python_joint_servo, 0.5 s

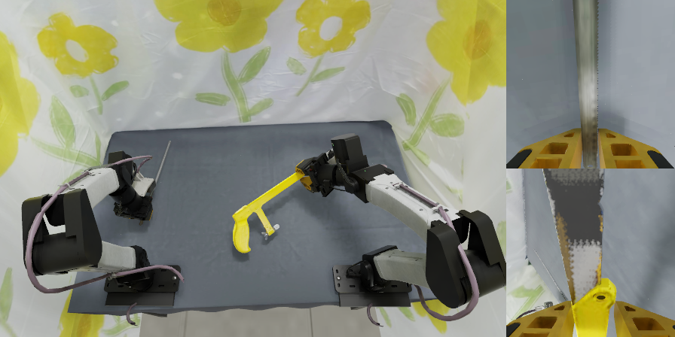R joints 20 72 36 -14 -25 77, 270 -134 107, 39 60 -69, -59 -42 -70, 25. L joints 11 81 36 -47 0 19, 183 346 13, -3 -1 -100, -14 -99 1, 9. Camera -146 -14 872, 50 2 -87, 0 -100 -2
right.servo_j([0.343, 1.257, 0.621, -0.252, -0.440, 1.349])
right.gripper.move(0.025)
left.servo_j([0.189, 1.418, 0.624, -0.812, 0.008, 0.332])
left.gripper.move(0.009)

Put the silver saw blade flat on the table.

right.servo_j([0.314, 1.357, 0.565, 0.247, -0.797, 1.319])
right.gripper.move(0.000)
left.servo_j([0.192, 1.407, 0.624, -0.804, 0.011, 0.348])
left.gripper.move(0.000)
